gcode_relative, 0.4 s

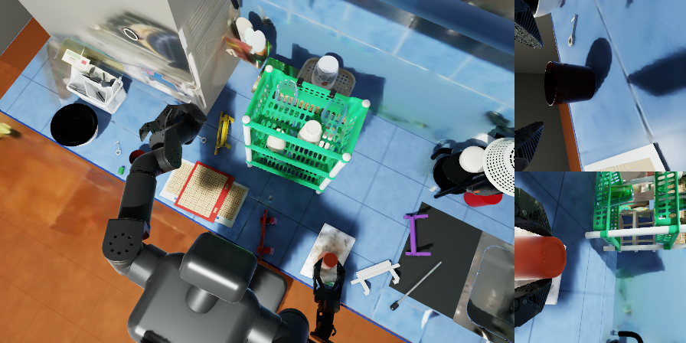R 279 -319 75, 93 26 -26, 27 -96 0, 57. L 315 545 90, -66 37 -65, -49 -87 0, 92. Camera 124 -81 1435, 24 12 -96, 46 -89 0

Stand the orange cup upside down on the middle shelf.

T1 G91 G1 X0.0 Y0.6 Z5.2 A0.0 B0.0 C0.0 S17.1
T2 G91 G1 X0.0 Y0.0 Z0.0 A0.0 B0.0 C0.0 S92.0
